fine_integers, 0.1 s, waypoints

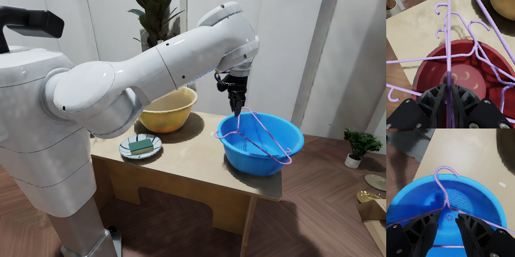R 495 -378 251, 2 1 -100, 87 50 2, 29. L 498 496 147, 38 -21 -90, -48 -88 0, 6. Camera -286 -516 637, 79 33 -51, 38 -92 0
49451,-37788,25084,15652,27091,255,2947,49799,49610,14726,28673,-7381,6479,553

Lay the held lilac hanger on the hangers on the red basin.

48996,-38153,18465,15805,27132,138,2768,49641,49564,10110,28683,-7375,6375,0
